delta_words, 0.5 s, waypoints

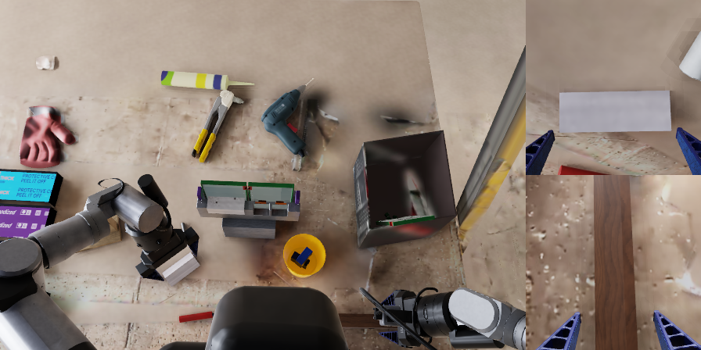R 276 1130 119, -54 84 2, 2 -1 100, 60. L -239 1138 258, 16 97 -21, 79 0 62, 102. Camera 1173, -1 91 41, 100 1 0

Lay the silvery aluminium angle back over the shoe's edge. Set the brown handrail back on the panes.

R left 8 down 14 tipaway 0 close 60 L down 3 near 2 tipaway 0 close 51
